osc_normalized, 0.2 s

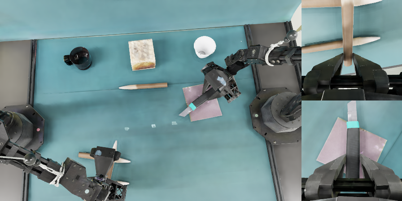R 92 -223 37, -32 47 -83, 84 54 -2, 26. L -206 153 43, 1 0 -100, -23 -97 -1, 16. Camera -184 -9 965, 28 -1 -96, -7 -100 -1

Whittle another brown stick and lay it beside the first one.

[-0.032, 0.053, 0.173, -0.044, 0.013, -0.056, 1.00, 0.011, -0.008, 0.083, -0.016, 0.007, 0.011, 0.99]
